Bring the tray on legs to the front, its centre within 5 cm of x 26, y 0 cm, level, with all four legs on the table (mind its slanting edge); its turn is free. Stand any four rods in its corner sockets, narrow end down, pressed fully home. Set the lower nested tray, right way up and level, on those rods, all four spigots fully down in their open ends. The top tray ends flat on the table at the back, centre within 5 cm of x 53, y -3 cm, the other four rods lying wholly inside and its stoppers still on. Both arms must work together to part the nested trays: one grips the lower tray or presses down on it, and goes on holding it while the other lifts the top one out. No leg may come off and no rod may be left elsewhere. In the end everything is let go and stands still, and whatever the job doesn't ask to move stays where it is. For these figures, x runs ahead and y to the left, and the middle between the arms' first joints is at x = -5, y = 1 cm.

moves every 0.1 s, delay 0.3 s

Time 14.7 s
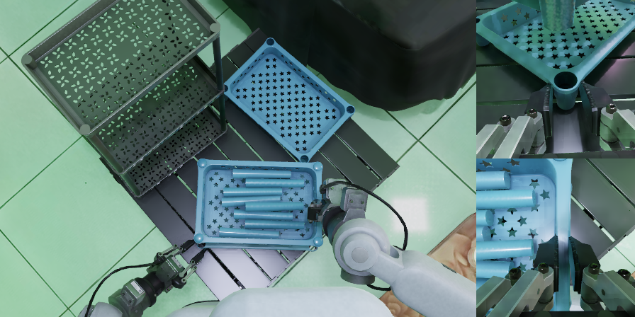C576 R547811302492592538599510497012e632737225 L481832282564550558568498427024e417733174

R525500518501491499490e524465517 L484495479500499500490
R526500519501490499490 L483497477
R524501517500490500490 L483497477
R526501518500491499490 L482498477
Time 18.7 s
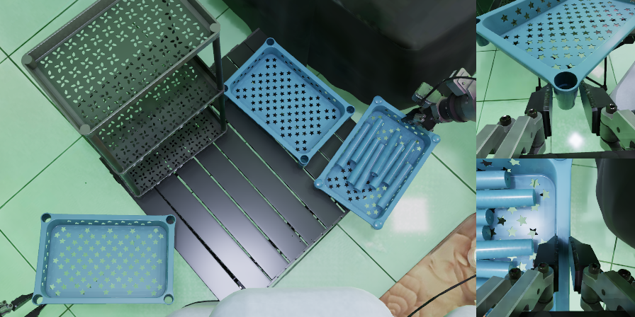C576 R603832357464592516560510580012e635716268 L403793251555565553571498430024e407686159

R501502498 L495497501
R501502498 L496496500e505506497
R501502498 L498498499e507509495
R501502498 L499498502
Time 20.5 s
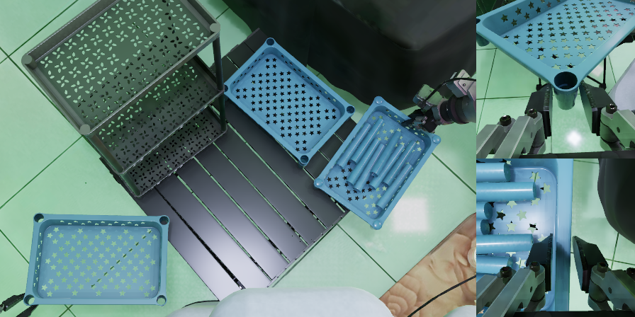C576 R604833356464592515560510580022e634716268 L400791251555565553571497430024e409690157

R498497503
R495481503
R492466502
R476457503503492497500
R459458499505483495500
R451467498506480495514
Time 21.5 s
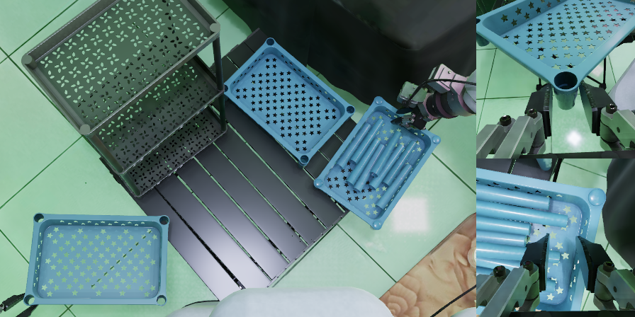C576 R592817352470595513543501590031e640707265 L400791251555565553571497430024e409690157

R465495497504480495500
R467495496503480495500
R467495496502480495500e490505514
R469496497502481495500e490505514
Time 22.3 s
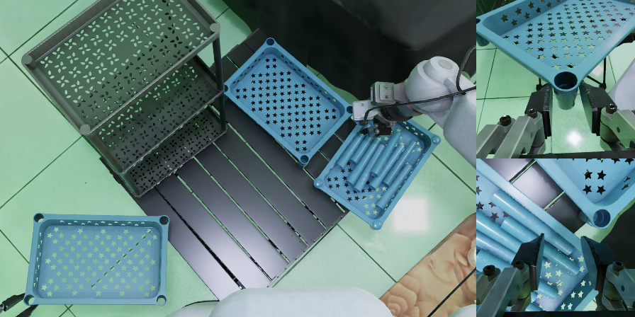C576 R572816347481598508495491599037e635707273 L400791251555565553571497430024e409690157

R484497499501488497500
R478496498501488498500
R487496500501493499500
R490496500500494499500
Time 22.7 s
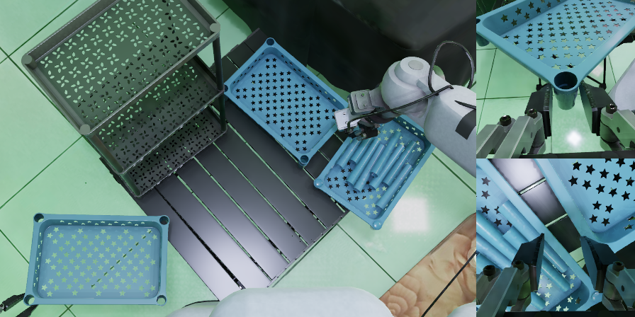C576 R565816345485599507475490596037e632707278 L400791251555565553571497430024e409690157

R490496500500493498500
R488496501500494498500
R491497501500495499500
R492497501501495499500e496503503
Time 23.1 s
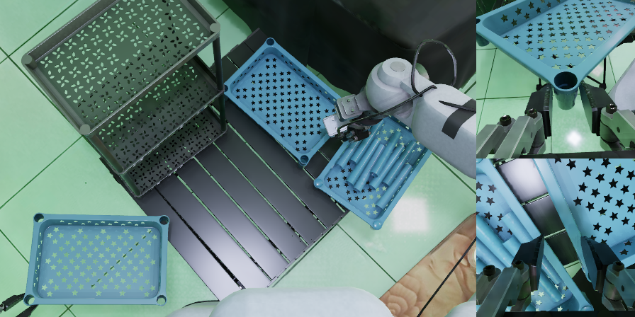C576 R561816344486599506466490593037e629707281 L400791251555565553571497430024e409690157

R493497501501495499500
R489497499500495500500
R491497500499496500500
R495497501501479499500
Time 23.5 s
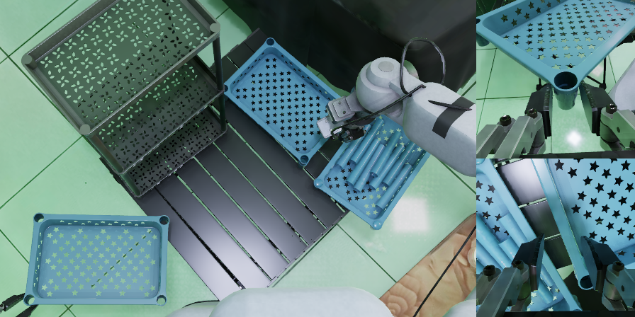C576 R558816344489599505458490590037e627708283 L400791251555565553571497430024e409690157

R498496503504462498500
R500496503503477498500
R499497503501495500500
R497497503
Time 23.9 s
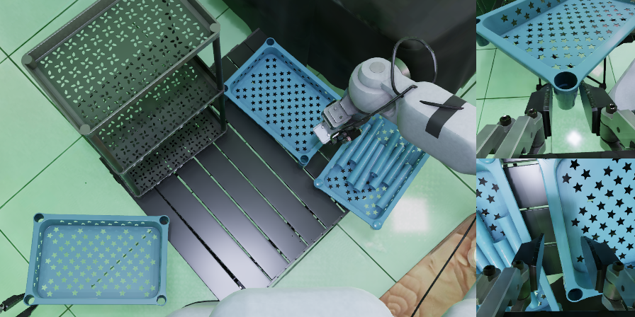C576 R555816342489599504437490577037e625707285 L400791251555565553571497430024e409690157

R498497502
R499497502
R499497503
R498497503
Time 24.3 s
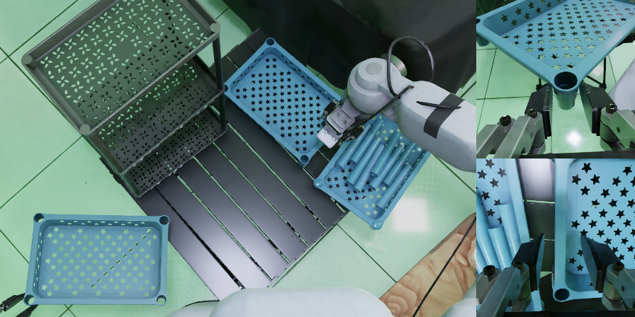C576 R555816343489599504428489569037e625706286 L400791251555565553571497430024e409690157

R498497502
R499497502
R499497503
R498497503
R498497502
R499497502
R499497503
R498497503
R498497502
R499497502
R498497503
R498497503
R498497502
R498497502
R499497503
R498497502
R498497502
R498497503
R498502503
R498508503
R498514501
R498518501
R498516501
R499513501
R499506502501500499462
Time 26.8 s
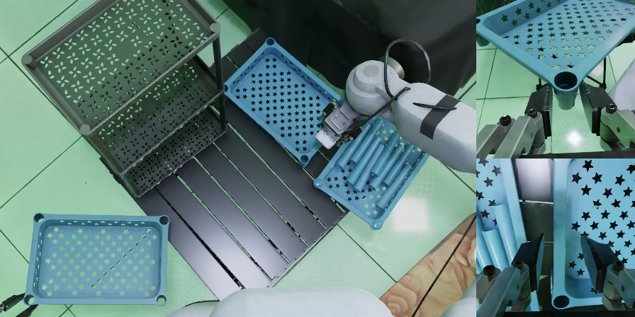C576 R555819343489599504428489569037e624707286 L400791251555565553571497430024e409690157

R498500502501500499462
R497498501500499500474
R497498501500499501488
R497498501500500501488
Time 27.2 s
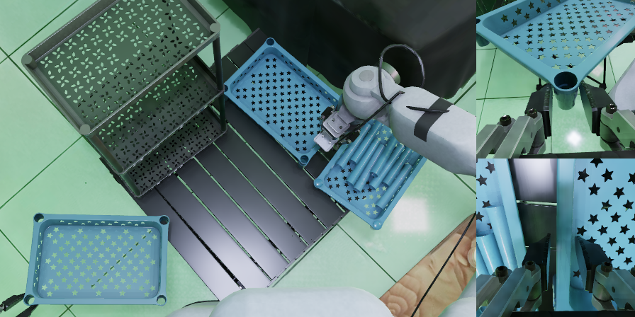C576 R555825343490599505429489569019e622710286 L400791251555565553571497430024e409690157

R498498502500500500488
R498493502
R498489501
R498479502
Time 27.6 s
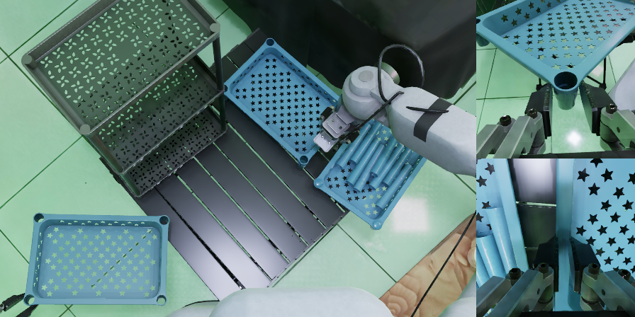C576 R555825343489599505428489569012e622710286 L400791251555565553571497430024e409690157

R498471505
R497463506e508491496
R496460505e509490495
R495473505
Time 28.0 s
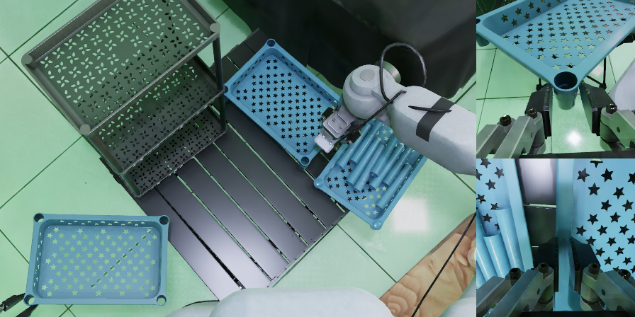C576 R555821342490599504428490569012e623708286 L400791251555565553571497430024e409690157

R496487505
R499495502
R499496503
R498496503
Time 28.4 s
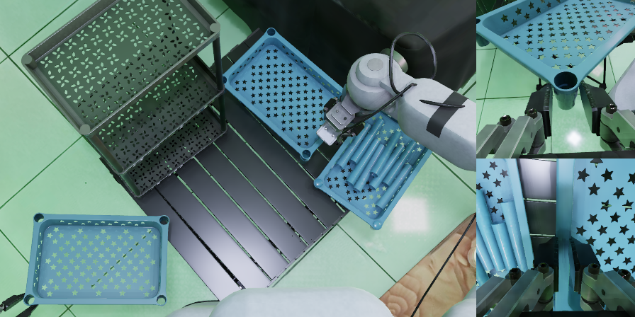C576 R555810343490599504428490569012e626705285 L400791251555565553571497430024e409690157

R498496503
R498496503
R498496503
R498497502
R499498502
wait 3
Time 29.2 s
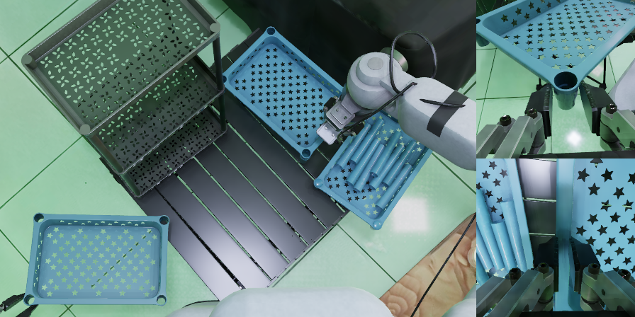C576 R554809343490599505428489569012e626705285 L400791251555565553571497430024e409690157

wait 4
R505499497500499500490
R511499495500497500490
R520500491500496500490
R524500489500495500490
R526500487500495500490
R525500487500495500490
R524500486500494500490
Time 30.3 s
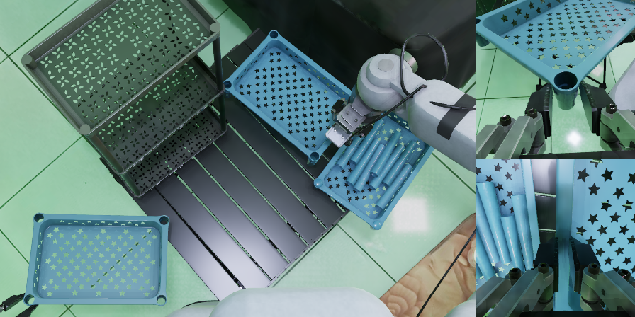C576 R560809341489599504425489565012e629704282 L400791251555565553571497430024e409690157

R521500486500493500490
R515500484500491500490
R510500482500489500490
R502500479500486500490
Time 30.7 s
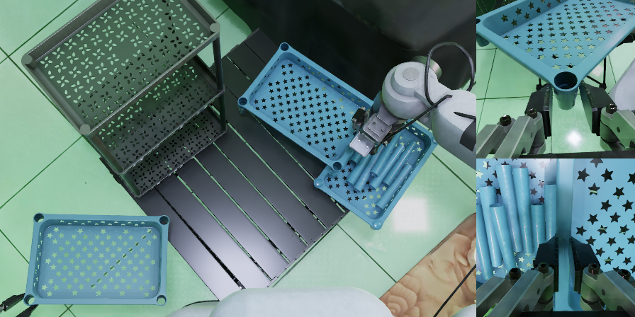C576 R570809336489599503420490558012e636701276 L400791251555565553571497430024e409690157

R497500478500485501490
R490500476500483501490e504503491
R488500474500481500490e503504493
R481502472499481500490
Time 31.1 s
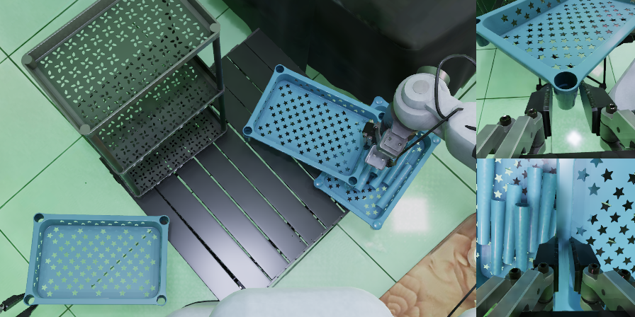C576 R574809330489599501410490543012e639699271 L400791251555565553571497430024e409690157

R481502475499481500490
R477503478499480501490
R475504481499480501490
R473505484499481501490
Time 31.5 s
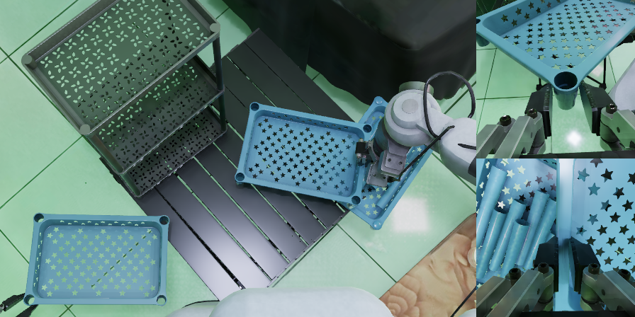C576 R571808322489599499403490521012e640699269 L400791251555565553571497430024e409690157

R472506486499482501490
R472509489500485500490
R473512490499489500490
R475516491499493500490e484504520
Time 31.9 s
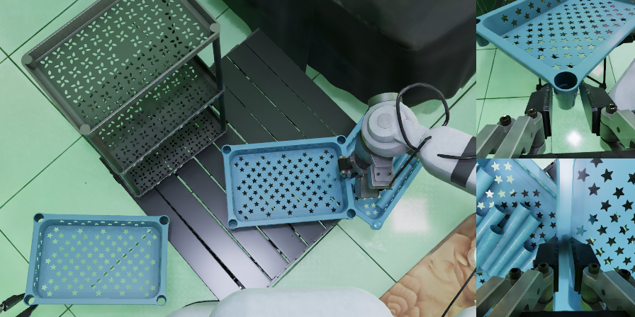C576 R561809315490599495401490490012e636701274 L400791251555565553571497430024e409690157

R480518494499497500490e484502519
R490511497
R492510499
R490512499
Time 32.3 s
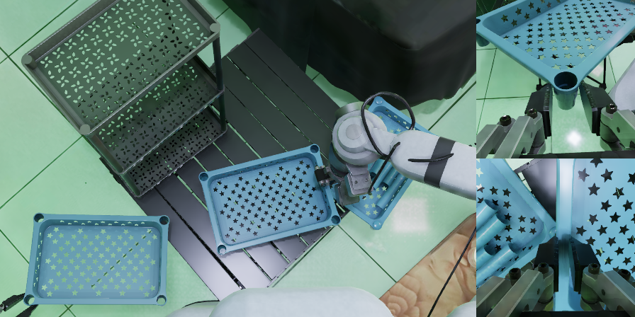C576 R550814311491599494404489476012e630705281 L400791251555565553571497430024e409690157

R488513496e489500512
R491511496e491496511
R496508499
R498507499
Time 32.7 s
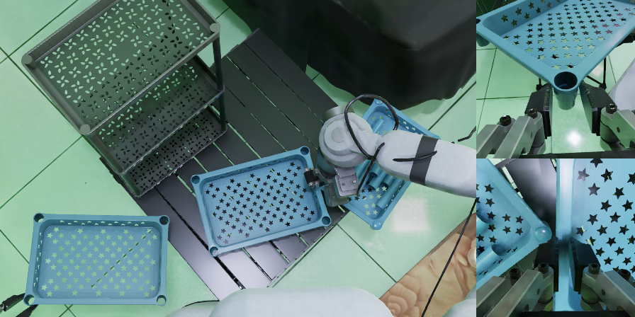C576 R545818311491599494404489475012e626706285 L400791251555565553571497430024e409690157

R498507498
R497508496
R497508496e495495507
R498508496e495493508
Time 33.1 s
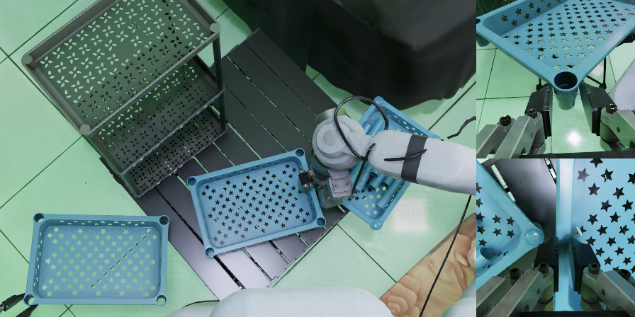C576 R543821311491599494404490475012e623705288 L400791251555565553571497430024e409690157

R500505499
R500503499
hold
hold
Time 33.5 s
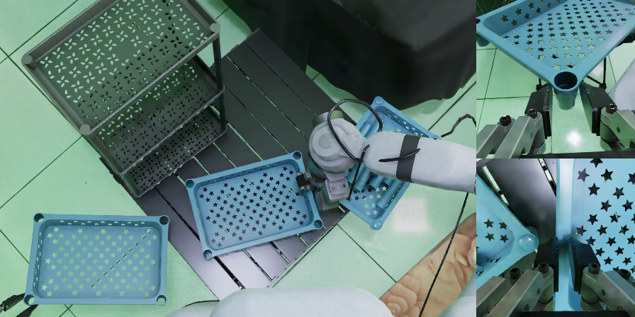C576 R542824310491599493404489475012e621705290 L400791251555565553571497430024e409690157

hold
R500501499500500500522
R500501499500500500522
R500501499500500500518
R500501499500500500506
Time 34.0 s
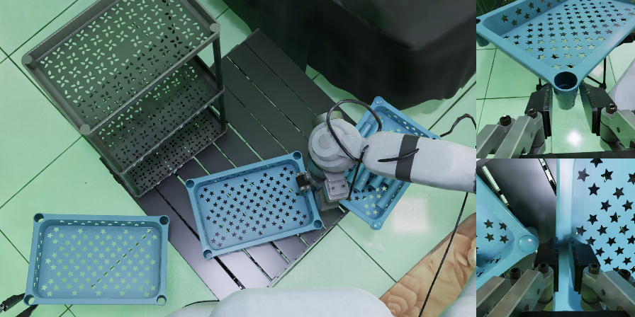C576 R542824310491599493404490475014e621705290 L400791251555565553571497430024e409690157

hold
hold
hold
hold
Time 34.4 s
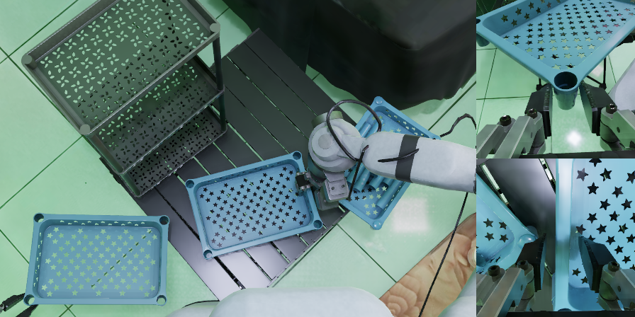C576 R542824311491599494404490475033e621704290 L400791251555565553571497430024e409690157

R501488499500500501500
R501476499500500502500
R504476502500500507500
R505484502499500513500
R510491500497501515500
R509494498497501515500e522487477
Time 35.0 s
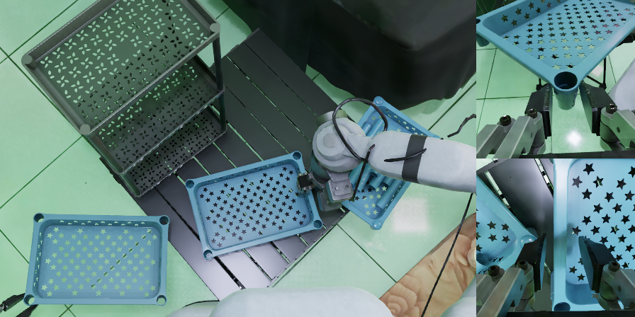C576 R542819309487599492404486475033e624702288 L400791251555565553571497430024e409690157

R511496498498502515500e519486479
R513496499498502515500
R514496500497502515500
R513497499497502515500
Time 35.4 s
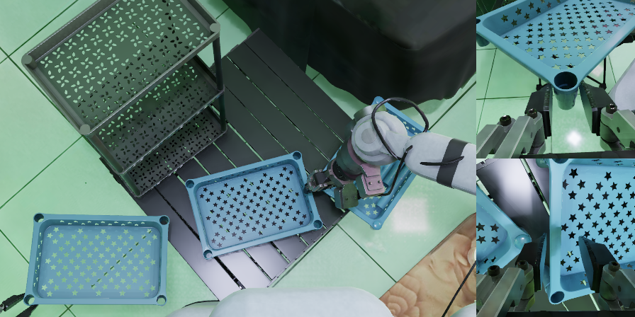C576 R543815308465593488410463476033e634698278 L400791251555565553571497430024e409690157

R510500501486521505500e503492497
R507502502474540495500e498490507
R504501504470546491500
R505500502467549491500
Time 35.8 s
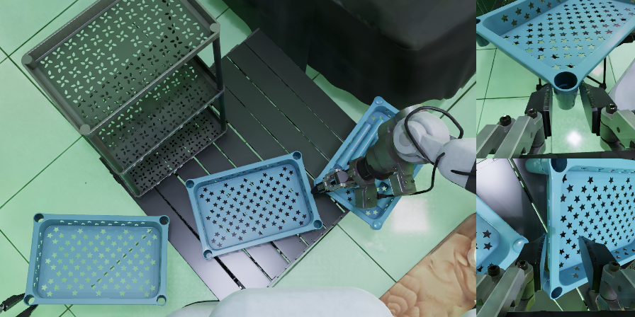C576 R546813307445582485419443486033e640696271 L400791251555565553571497430024e409690157

R504500499465551492500
R504500499465551492500
R504500499467548492500e504510489
R504501500471544493500e505513486
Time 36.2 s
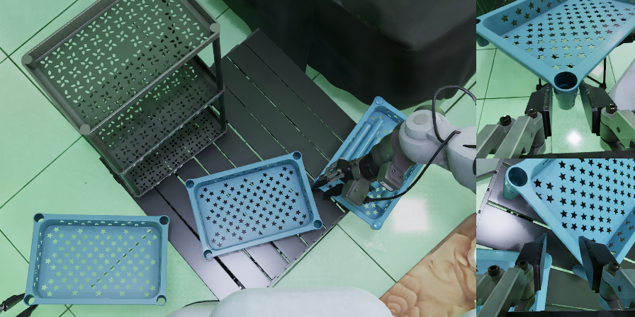C576 R547813308444582486427460555033e640694272 L400791251555565553571497430024e409690157

R501500500472544494500
R501499499471544494500
R506499498486530492500
R514501496501515489500e511497477
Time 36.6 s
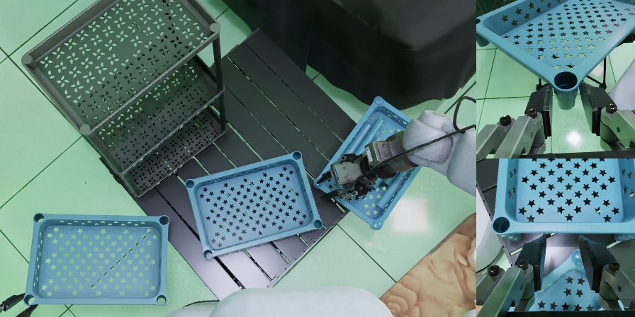C576 R548814308445583487484505599033e641697269 L400791251555565553571497430024e409690157

R512498493505511490500e512496475
R511497491505511490500
R511497491505512489500
R510497491505512489500
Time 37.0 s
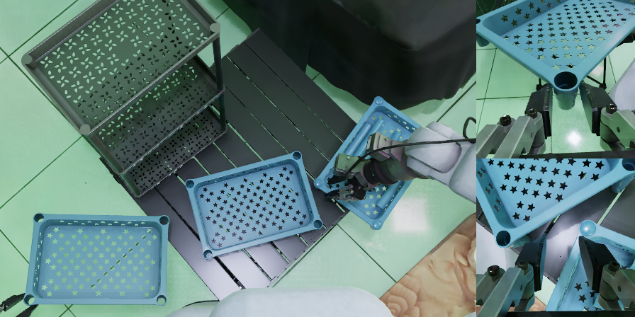C576 R552815309452588494524520595033e644697264 L400791251555565553571497430024e409690157

R509498491504510491500
R507498493503508493500
R507499495503507493500e500490506
R503499496501504496500
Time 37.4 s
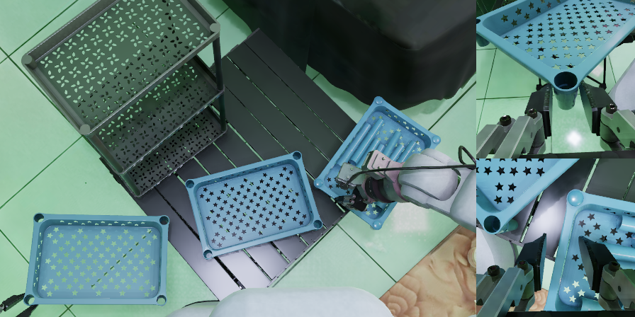C576 R559815307470595511546504589033e647695256 L400791251555565553571497430024e409690157

R502498498501502497500
R505498501502504496500
R504498498502504496500
R504498499502503496500
